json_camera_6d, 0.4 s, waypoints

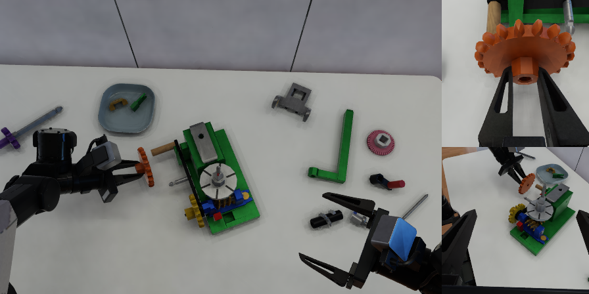R 146 118 590, -87 -32 38, 45 -82 34, 96. L -185 50 873, 78 -9 62, 37 86 -34, 24. Camera 894, 0 -38 -93
{"right": {"position": [0.146, 0.118, 0.590], "rotation": [-0.204, -0.468, -0.860, 0.452, -0.824, 0.342], "gripper": 0.096}, "left": {"position": [-0.185, 0.050, 0.873], "rotation": [0.504, -0.500, -0.704, 0.373, 0.861, -0.345], "gripper": 0.024}}

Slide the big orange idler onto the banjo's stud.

{"right": {"position": [0.146, 0.118, 0.590], "rotation": [-0.204, -0.469, -0.860, 0.452, -0.824, 0.342], "gripper": 0.097}, "left": {"position": [-0.166, 0.082, 0.866], "rotation": [0.384, -0.551, -0.741, 0.375, 0.826, -0.420], "gripper": 0.000}}
